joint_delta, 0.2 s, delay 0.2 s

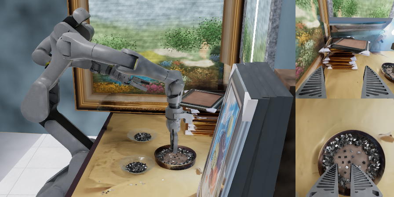R joints 35 -25 -116 -65 141 -55 -37, 523 -143 50, 1 0 -100, 26 -96 1, 38. L joints 126 -16 -6 -163 4 18 -19, 339 255 261, 93 -1 -37, -1 -100 1, 119. Camera 548 -1768 924, -9 93 -34, 99 10 0

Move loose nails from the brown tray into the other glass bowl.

R487513498532477489528501 L500500500500500500500499
